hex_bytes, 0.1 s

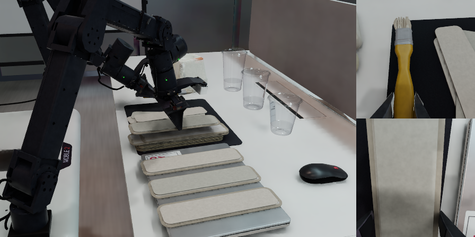R -9 407 918, 23 97 7, 29 0 -96, 69. L -75 432 1184, 80 58 15, 18 0 -98, 22. Camera 475, 0 40 92, 100 0 0

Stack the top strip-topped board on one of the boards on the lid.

80E8177D5800800800481800800800800800800FFF
